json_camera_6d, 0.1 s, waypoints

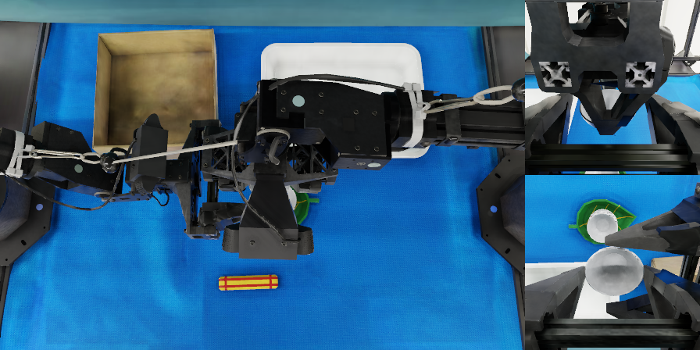R 9 5 605, 0 29 96, -100 -3 1, 55. L 5 5 604, 100 0 -1, -1 96 -28, 69. Camera 798, 0 -28 -96
{"right": {"position": [0.009, 0.005, 0.605], "rotation": [-0.030, 0.957, -0.289, -1.000, -0.029, 0.007], "gripper": 0.055}, "left": {"position": [0.005, 0.005, 0.604], "rotation": [-0.012, -0.282, -0.959, -0.006, 0.959, -0.282], "gripper": 0.069}}

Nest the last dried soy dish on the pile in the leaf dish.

{"right": {"position": [0.009, 0.005, 0.606], "rotation": [-0.026, 0.957, -0.289, -1.000, -0.025, 0.006], "gripper": 0.014}, "left": {"position": [-0.020, 0.006, 0.607], "rotation": [0.003, -0.281, -0.960, -0.006, 0.960, -0.281], "gripper": 0.070}}
